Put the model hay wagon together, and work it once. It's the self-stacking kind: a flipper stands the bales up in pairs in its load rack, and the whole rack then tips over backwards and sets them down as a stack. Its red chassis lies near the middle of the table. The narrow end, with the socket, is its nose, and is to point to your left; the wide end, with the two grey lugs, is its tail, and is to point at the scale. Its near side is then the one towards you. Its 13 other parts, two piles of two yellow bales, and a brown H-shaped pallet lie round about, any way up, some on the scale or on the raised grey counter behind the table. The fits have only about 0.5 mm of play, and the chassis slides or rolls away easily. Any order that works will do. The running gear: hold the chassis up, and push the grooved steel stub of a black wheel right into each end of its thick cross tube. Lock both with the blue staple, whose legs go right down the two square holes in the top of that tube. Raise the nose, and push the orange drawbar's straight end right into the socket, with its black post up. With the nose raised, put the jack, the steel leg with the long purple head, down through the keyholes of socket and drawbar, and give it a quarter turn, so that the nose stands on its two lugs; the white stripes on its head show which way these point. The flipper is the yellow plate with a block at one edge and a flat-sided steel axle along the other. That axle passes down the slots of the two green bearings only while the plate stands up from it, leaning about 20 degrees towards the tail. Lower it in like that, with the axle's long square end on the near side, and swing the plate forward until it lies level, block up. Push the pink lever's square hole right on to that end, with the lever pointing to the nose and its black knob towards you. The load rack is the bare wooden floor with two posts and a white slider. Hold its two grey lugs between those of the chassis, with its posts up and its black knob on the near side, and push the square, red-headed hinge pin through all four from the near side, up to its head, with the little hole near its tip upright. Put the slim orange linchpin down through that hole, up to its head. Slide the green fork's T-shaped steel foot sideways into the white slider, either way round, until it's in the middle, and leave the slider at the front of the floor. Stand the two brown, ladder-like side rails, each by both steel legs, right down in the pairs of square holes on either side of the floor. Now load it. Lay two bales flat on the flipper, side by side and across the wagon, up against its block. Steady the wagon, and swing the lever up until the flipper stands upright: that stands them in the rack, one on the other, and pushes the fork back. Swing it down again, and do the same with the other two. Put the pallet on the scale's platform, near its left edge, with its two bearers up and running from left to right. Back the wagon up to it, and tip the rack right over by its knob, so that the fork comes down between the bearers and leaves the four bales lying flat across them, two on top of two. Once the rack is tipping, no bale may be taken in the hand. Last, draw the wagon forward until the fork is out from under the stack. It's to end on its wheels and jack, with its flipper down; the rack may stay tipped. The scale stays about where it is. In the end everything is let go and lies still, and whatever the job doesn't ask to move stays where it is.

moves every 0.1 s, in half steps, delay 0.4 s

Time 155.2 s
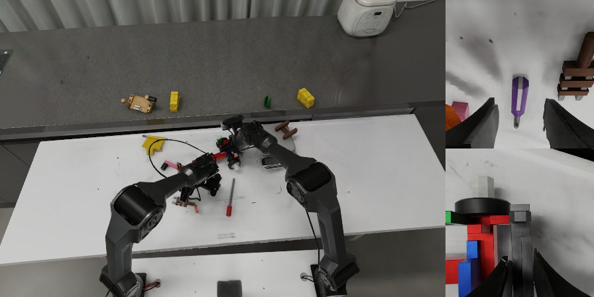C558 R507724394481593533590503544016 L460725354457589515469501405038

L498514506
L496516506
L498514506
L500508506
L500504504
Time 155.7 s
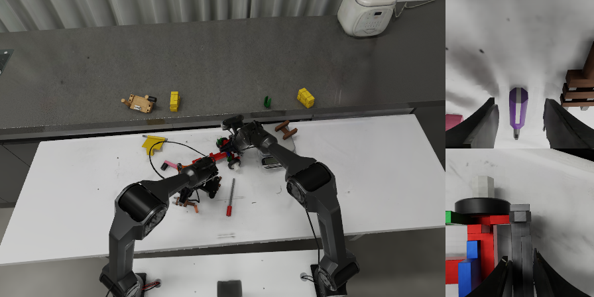C558 R507724394481593533590503544016 L459728355456589515467500405038

L502502504
hold
hold
hold
L500500502502498498462
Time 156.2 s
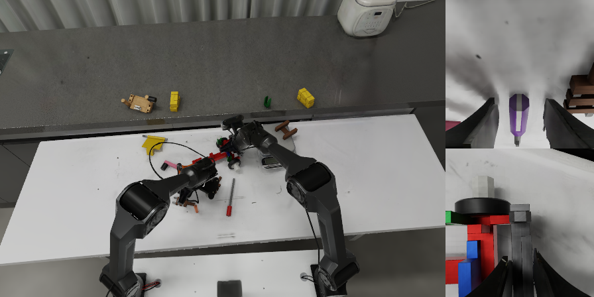C558 R507724394481593533590503544016 L458730355456589515467500406038

L500500502502498498462
L500500500502500498478
L502500500500500500485
L502500500500500500485
L500500500500500500485
hold
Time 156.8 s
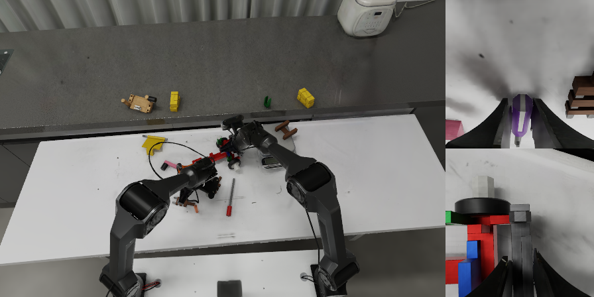C558 R507724394481593533590503544016 L458730355456589516468501405016

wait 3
L502490498500500498490
L502480496498500496490
L500468490502506494490
L499456486504512492490
L495448488508518494490
L492446494512522497490
L488440499518524497490
L488434503524528497490
L490428510530530495490
L491424514534530496490
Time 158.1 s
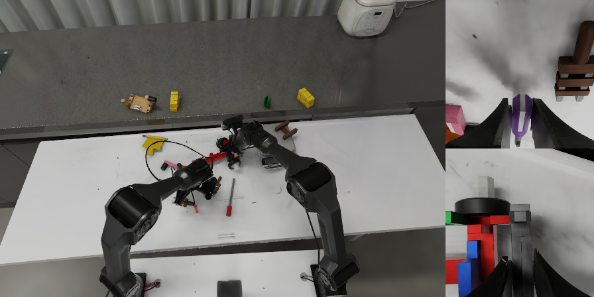C558 R507724394481593533590503544016 L457724353461590521463505407016

L497424522540528492490
L501424526543526488490
L511428529543522482490
L517432531543518476490
L522436533541514472490
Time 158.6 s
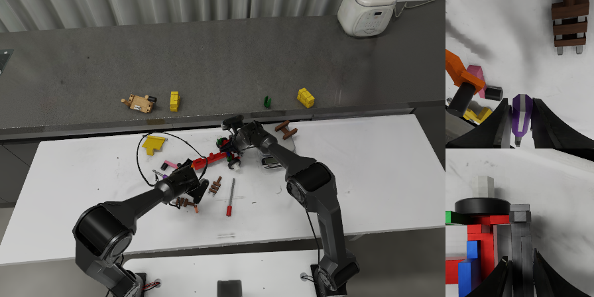C558 R507724394481593533590503544016 L453712354467585541449521416016

L526438533540512468490
L535442532536512464490
L541444530534510460490
R500500502500494500490 L545448528528510455490
R500500504500488500490 L549450526524510453490
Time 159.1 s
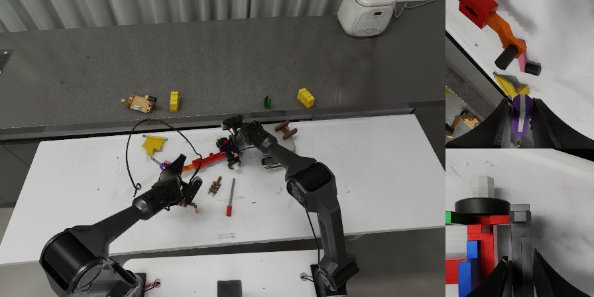C558 R507724394481593533590503544016 L453698358485572568446552434016

R498500506500480500490 L551454524518508451490
R498500506500478500490 L553456521514508449490
R500500506500476500490 L553460519511508446490
R502500508500476498490 L555462517507508446490
R504500508500482498490 L555466515503506444490
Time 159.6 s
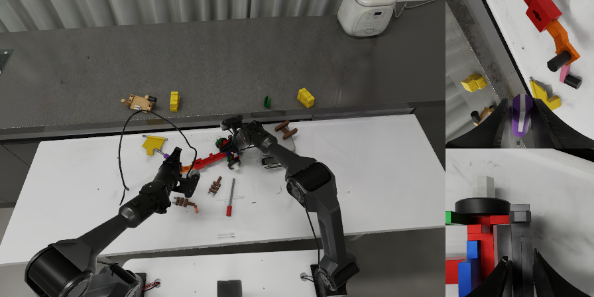C558 R507724394479593532588503548016 L458690362505560580462575446016

R506500506500490498490 L553468513499506444490
R510500506 L551472512493506444490
R512500507 L552478510489506445490
R512500507 L549482512485504447490
R512500507 L549484512483504447490
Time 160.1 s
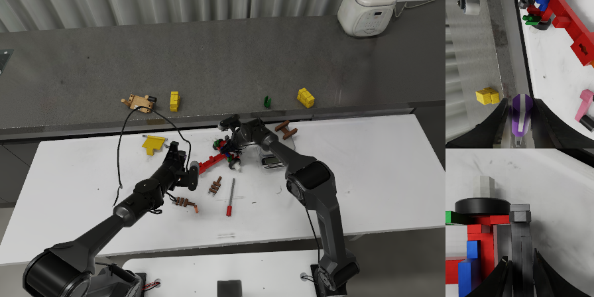C558 R505724394475593528580504560016 L465686365524552582489585449016

R510500506 L547484514479502447490
R508500504 L547480514477502447490
R508500502 L543482516475500447490
R506500500 L539482516474500449490
R504500500 L535484518472498449490
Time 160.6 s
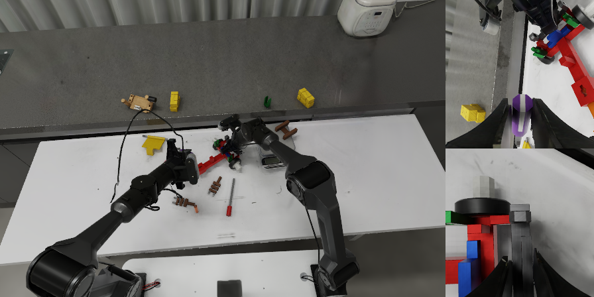C558 R505724395474593528580504560016 L471686366540550577515579441016

L531484518472496449490
L529484517470496451490
L529482517470496451490
L527482519468496450490
L525482519468494452490
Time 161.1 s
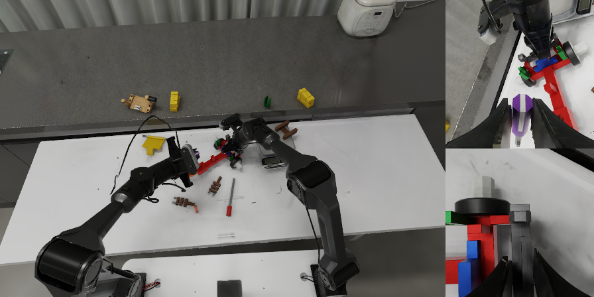C558 R506724395475593528580504560016 L475689367552551568536559428016

L521484519468494452490
L519484519468494454490
L515484521472494457490
L513482521476494461490
L513478521484494467490
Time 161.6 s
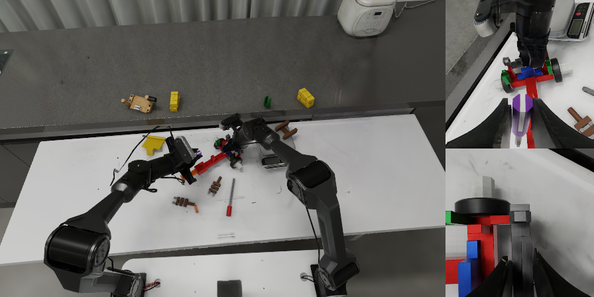C558 R506724395475593528580504560016 L476692368561553559551530419016

L515474519491496474490
L515474517497498478490
L515476515499500480490
L513478515499500480490
L515474515501498480490
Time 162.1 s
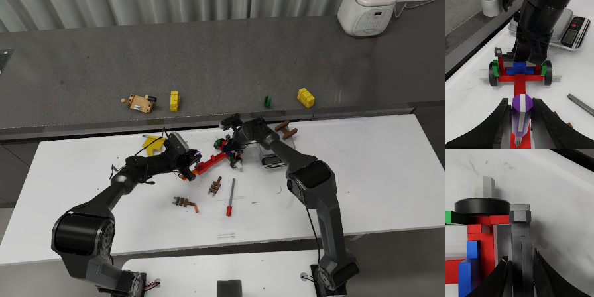C558 R506724395475593528580504560016 L475697370566554552559507419016

L515472515503498482490
L517472513503498482490
L517472513503500484490
L515472513503500484490
L517472513503500484490
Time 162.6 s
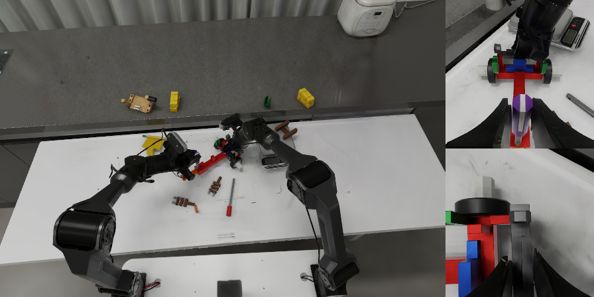C558 R506724395475593528580503560016 L475698370567554551559504419016

L516474511503498484490
L512474511503498488490
L508478506502498492490
L504486504
L502494500
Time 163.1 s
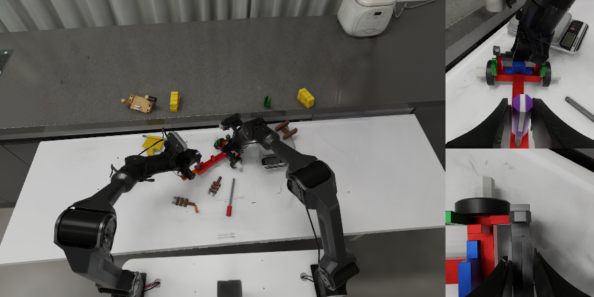C558 R506724395475593528580504560016 L476697371569551551559501419016

L500496500
hold
hold
L500500500502502500490
L500504498
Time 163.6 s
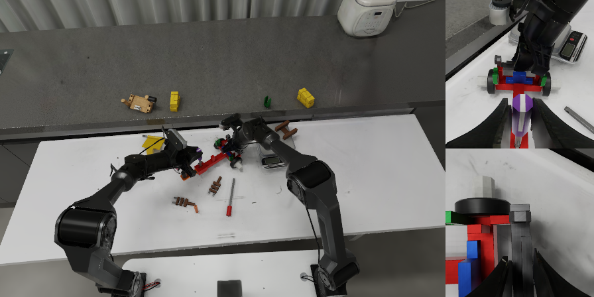C558 R506724395475593528580504560016 L477695372570549552560500420016

L500508498502504498490
L498512498
L498516498
L498518498
L498520496
L498520494
L498522494
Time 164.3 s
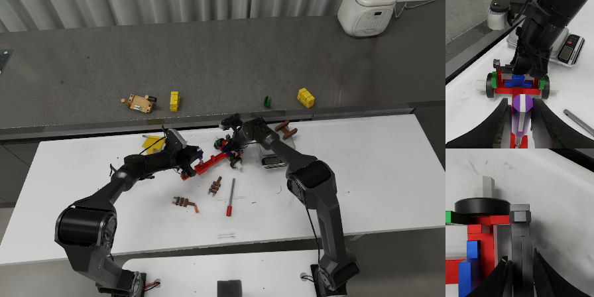C558 R506724395475593528580504560016 L477695372571547552559501419016

L500522492
L500524492
L500524492
L500520492
L500518492
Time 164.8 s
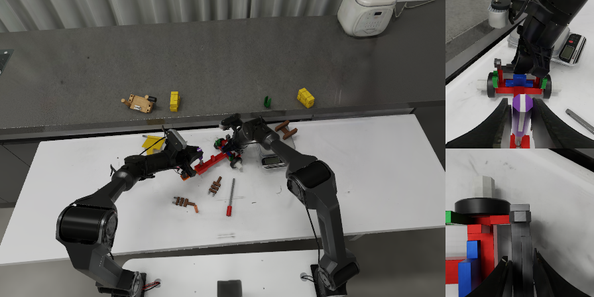C558 R506724395475593528580504560016 L477696372571546552559501419016

L500516492
L500514492
L500514492
L498514492
L498512492
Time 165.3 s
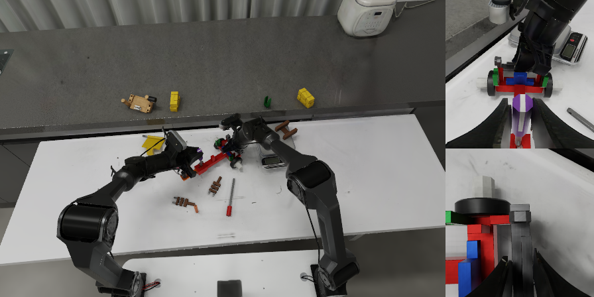C558 R506724395475593528580504560016 L477697373571546553559501419016

L500508494
L500506496
L500504498
hold
hold
hold
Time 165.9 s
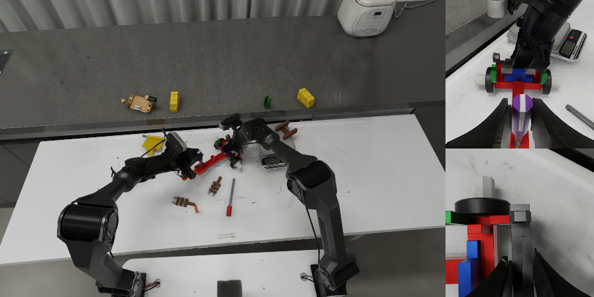C558 R506724395475593528580504560016 L477699372571547552559501419016

L502510500
L502518500
L500526498
L502526498
L502526498
L502526498502504500490
L502516498
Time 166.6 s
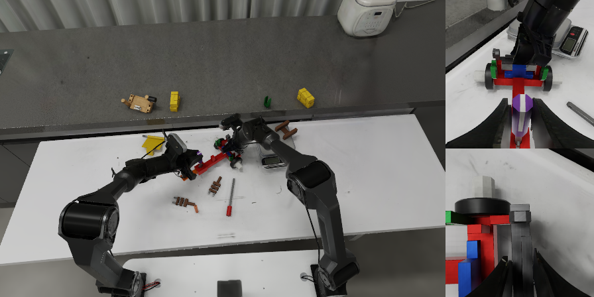C558 R506724395475593528580503560016 L476701372571548552559500419016

L502514498
L504512498
L504512498
L504506498
L502504498
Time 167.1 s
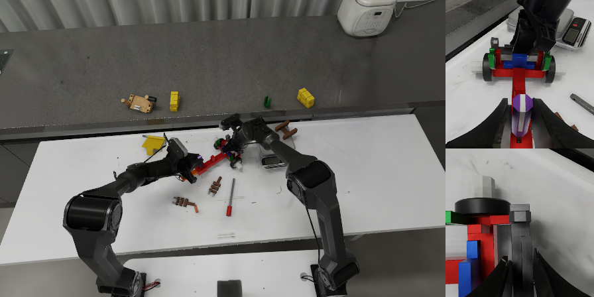C558 R506724395475593528580503560016 L476707372571548551558500419016

L504506496
L504510496
L504506496
L502506498
L502504498
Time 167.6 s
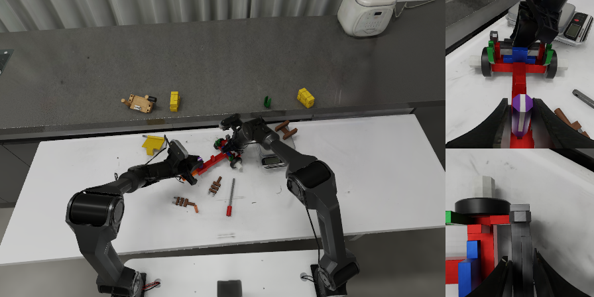C558 R506724395475593528580503560016 L476710372571548551558500419016

L502504498
L502504498
L502504498
L502504498
L502504498
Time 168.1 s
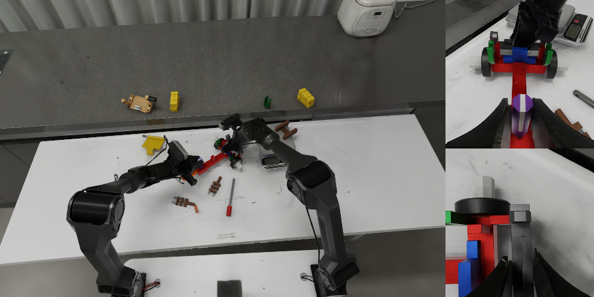C558 R506724395475593528580503560016 L476710372572547551558500419016

L502504498
L500504498
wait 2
L500502498500500502514
L500502498500500502512
L500502498500500502509
L502494498
L504490500
L504490500
L502490500
L500492500
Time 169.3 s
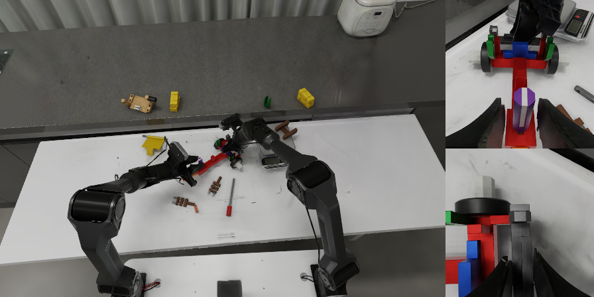C558 R506724395475593528580503560016 L476712371571548551558500419027

L500492502
L500492500
L500494500
L500496500
hold
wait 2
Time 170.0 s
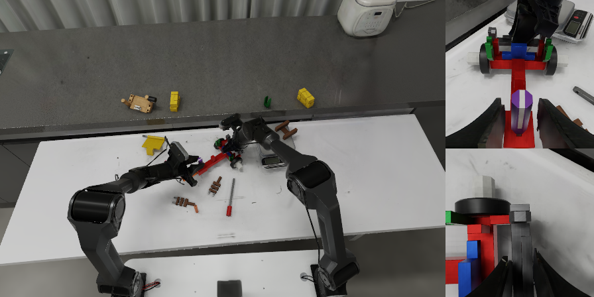C558 R506724395475593528580503560016 L476711371571548551558501418027

L488486493
L479474489
L469462482
L463456478
L487456477504498502500
L513458481514496509500
L528466491519492513500
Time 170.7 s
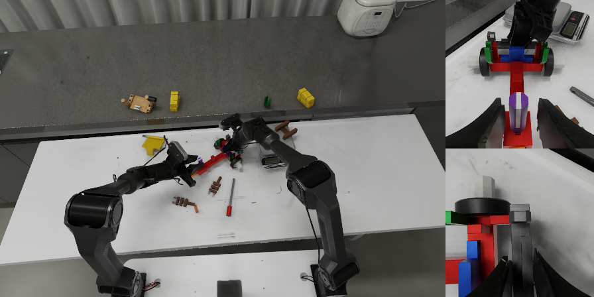C558 R506724395475593528580503560016 L474707370571548551557503418027

L532472502523488519500
L519478515525480523500
L511480523525476527500
L495488526518470533500
L483494525512468535500
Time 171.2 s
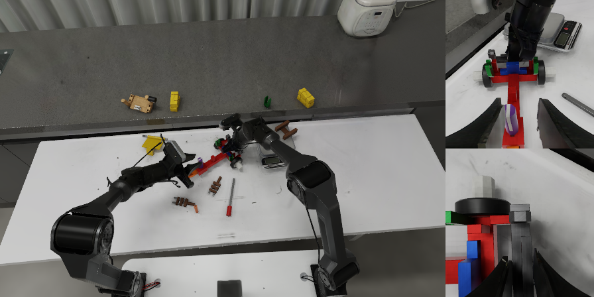C558 R506724395475593528580503560016 L476698366569546555556513418027

L471502523502468536500
L467504520496470534500
L467510514486474531500
L470516509483478529500
L474520501475484527500
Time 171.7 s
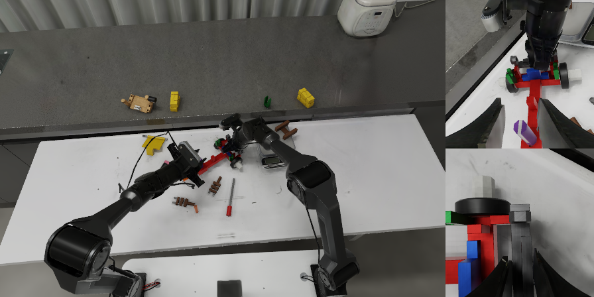C558 R506724395475593528580503560016 L477694368547550573563539433027

L478524497471490525500
L484530491465496520500
L489534487461498518500
L495532488459502512511
L498528490460504508511
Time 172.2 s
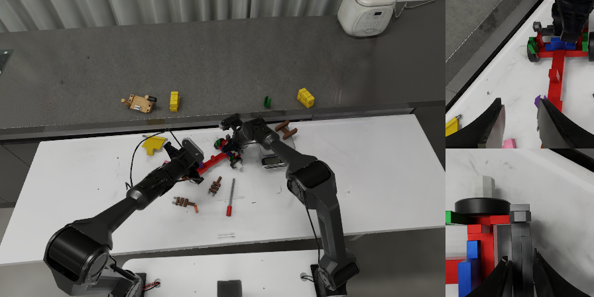C558 R506724395475593528580503560016 L471696369526564572566542438027

L502522494460508502505
L504518496460512498500
L506512504464514492500
L508510510469514488500
L504510510476510491500
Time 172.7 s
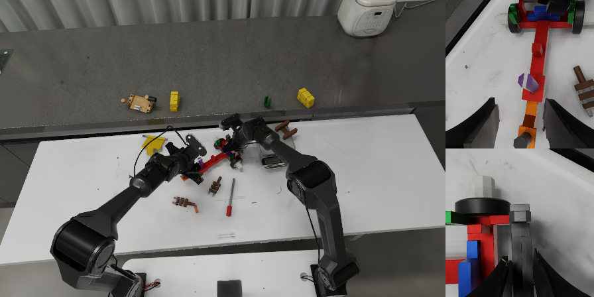C558 R506724395475593528580503560016 L471699365522582552565528429037

L502512510482508493500
L498514510484506495500
L497514512486506493500
L498514510486506493500
L498512504490504498500
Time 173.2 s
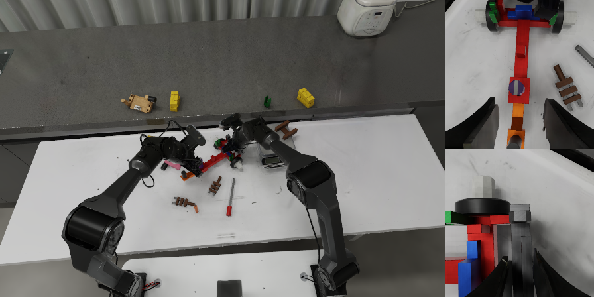C558 R506724395475593528580503560016 L473700367532588534560508421037

L498510498492502500500
L498510496492502500500
L498510494492502502500
L498508494492502502500
L496508496494502502500
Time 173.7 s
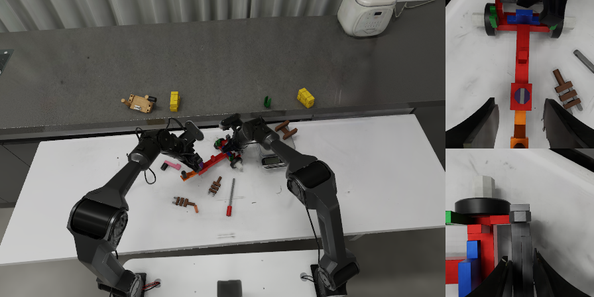C558 R506724395475593528580503560016 L474700370536588530559503419037

L496504498
L498502498
hold
hold
L504516502
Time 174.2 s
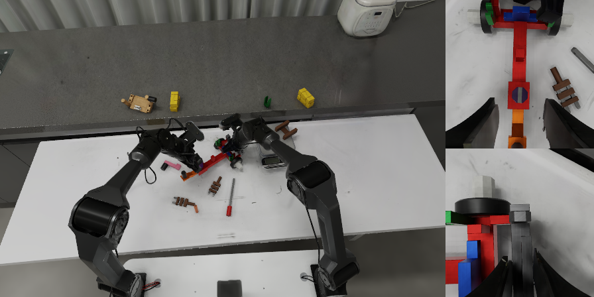C558 R506724395475593528580503560016 L473701369536589527559501419037

L508526504
L510532506
L510532504
L510528500
L512526499
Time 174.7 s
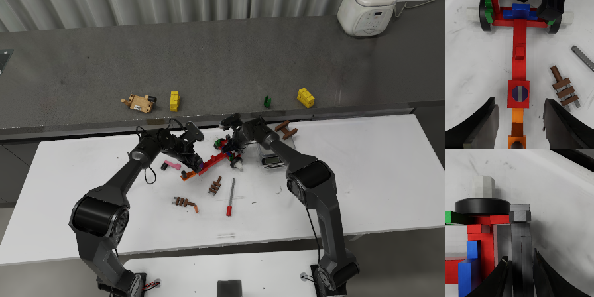C558 R506724395475593528580503560016 L473703370536589526558500419037

L512520499
L512520499
L510520498
L510522498
L510516496
